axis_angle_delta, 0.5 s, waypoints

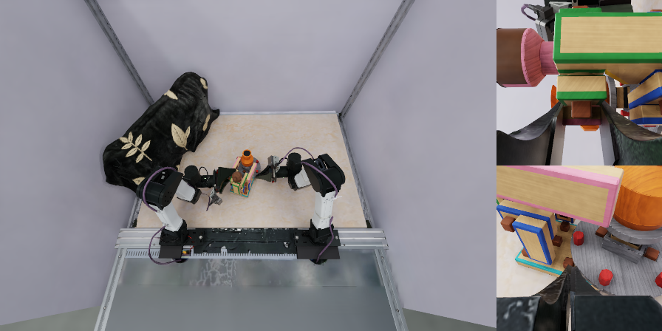R 283 -47 73, -2 100 -7, 100 2 -1, 1. L 266 67 144, 4 -100 0, 0 0 -100, 31. Camera -150 -21 979, 48 2 -88, 1 -100 -2

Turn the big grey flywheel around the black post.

right position: 3.6 0.4 0.0; rotation: -0.10 0.01 -1.00 12.9; gripper: 0.2
left position: 0.0 0.0 0.0; rotation: 0.14 0.50 -0.86 0.5; gripper: 0.0
